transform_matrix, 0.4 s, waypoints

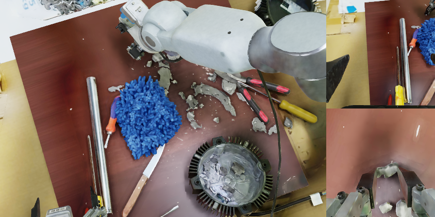R 623 -46 14, 31 14 -94, 42 -91 0, 28. L 308 213 209, 82 -12 -57, -15 -99 -1, 101. Camera 121 82 1194, 27 -11 -96, -37 -93 0
right matrix: 0.853 0.421 0.310 0.623 0.397 -0.907 0.139 -0.046 0.340 0.004 -0.941 0.014; gripper: 0.028
left matrix: 0.558 -0.151 0.816 0.308 -0.095 -0.989 -0.117 0.213 0.824 -0.012 -0.566 0.209; gripper: 0.101

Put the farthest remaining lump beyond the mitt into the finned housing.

right matrix: 0.849 0.430 0.308 0.618 0.406 -0.903 0.142 -0.047 0.339 0.004 -0.941 0.031; gripper: 0.000
